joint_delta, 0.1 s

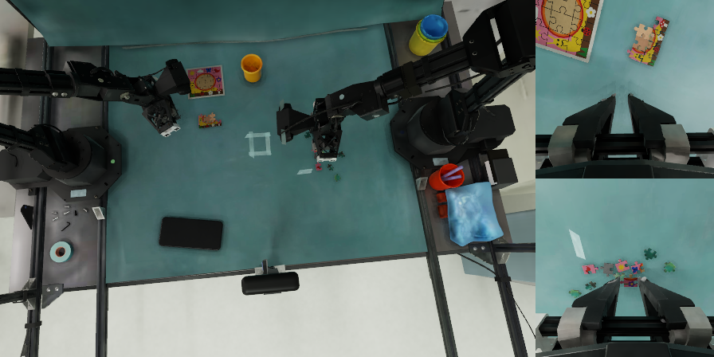R joints 0 4 38 0 48 3, -3 -167 43, 0 0 -100, 100 -6 0, 23. L joints 24 -9 56 -3 26 6, 111 216 44, 10 -27 -96, -94 -34 0, 15. Camera -271 -8 861, 21 -1 -98, -10 -100 -1

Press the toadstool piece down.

R500500500500500500496 L461552404515582507489
